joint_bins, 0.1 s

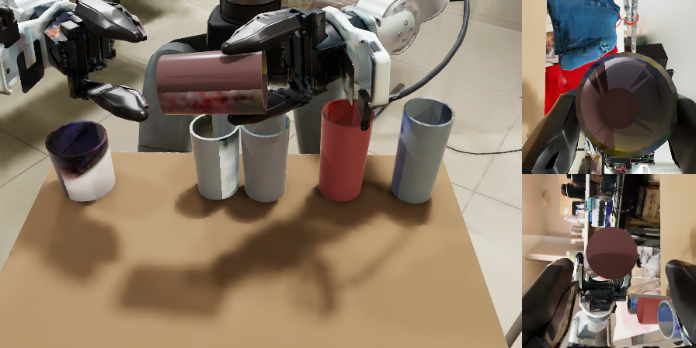R joints -22 -28 -9 38 89 61 27, 358 -138 110, 70 71 -7, 2 -11 -99, 65. L joints -46 -4 35 44 -35 65 -28, 393 -42 120, 53 -85 -2, -7 -7 100, 56. Camera 806 -57 374, -75 5 -66, 8 100 -1

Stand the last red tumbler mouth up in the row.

131 125 128 120 127 124 124 224 127 129 117 123 133 128 124 54
